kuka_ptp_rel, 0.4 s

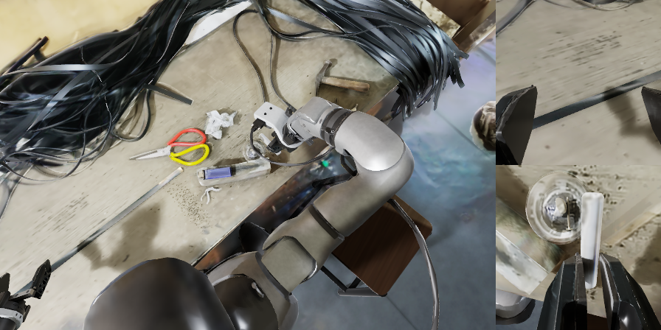R joints -16 -110 36 -10 99 42 19, 194 -295 49, 23 21 -95, 20 -97 -17, 12. L joints -19 51 32 -24 6 81 -74, 290 276 116, 71 -33 -62, -36 -93 9, 80. Camera 49 -93 711, 22 -18 -96, -63 -77 0

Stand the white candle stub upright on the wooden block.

R: PTP_REL {A1 0.18, A2 -0.63, A3 0.95, A4 -0.17, A5 0.29, A6 -1.59, A7 0.45}
R: GRIP(0.0)
